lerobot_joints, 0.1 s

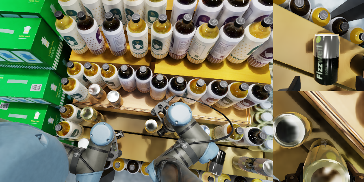R joints -46 -125 -134 -13 91 -2, 390 -112 143, 0 0 -100, 72 -70 0, 64. L joints -97 -127 -148 1 98 146, 288 173 125, -8 15 -99, -44 88 17, 87. Camera 288 -30 950, 31 12 -94, 14 -99 -8
{"right_j1.pos": -46.2, "right_j2.pos": -124.8, "right_j3.pos": -133.9, "right_j4.pos": -12.8, "right_j5.pos": 90.9, "right_j6.pos": -2.2, "right_grip.pos": 73, "left_j1.pos": -97.2, "left_j2.pos": -126.7, "left_j3.pos": -147.9, "left_j4.pos": 1.0, "left_j5.pos": 98.2, "left_j6.pos": 145.9, "left_grip.pos": 100}

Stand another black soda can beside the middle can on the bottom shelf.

{"right_j1.pos": -46.2, "right_j2.pos": -124.8, "right_j3.pos": -133.8, "right_j4.pos": -12.7, "right_j5.pos": 91.0, "right_j6.pos": -2.2, "right_grip.pos": 27, "left_j1.pos": -96.5, "left_j2.pos": -127.3, "left_j3.pos": -148.8, "left_j4.pos": 2.7, "left_j5.pos": 98.4, "left_j6.pos": 148.3, "left_grip.pos": 100}
